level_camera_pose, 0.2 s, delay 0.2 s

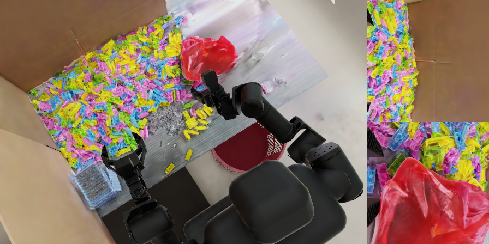R 63 1284 496, -38 71 59, 85 1 53, 58. L -226 1094 240, -40 30 87, 91 -2 42, 94. Camera 1326, -1 97 26, 100 1 0
R516821374462571559585501553058 L443774310460530587591498542094

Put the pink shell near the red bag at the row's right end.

R514822375462571560585500553057
